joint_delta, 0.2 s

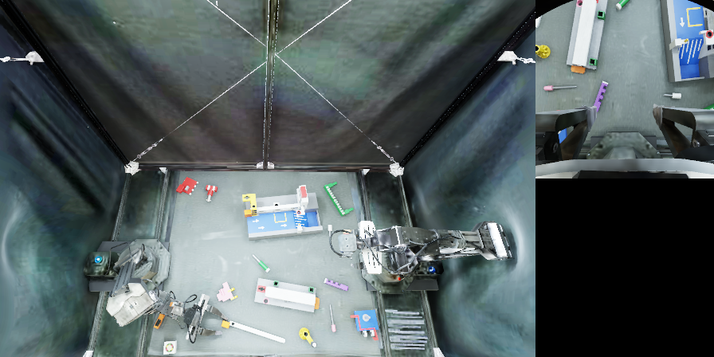R joints 0 -44 32 -1 83 1, -1 -271 254, 2 29 -96, 100 0 2, 62. L joints -51 32 64 -33 -79 -3, -204 155 10, -30 -91 -28, 95 -31 -1, 39. Camera -204 28 1219, 43 -3 -90, -1 -100 3

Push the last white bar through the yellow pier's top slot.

L503494500502509506461
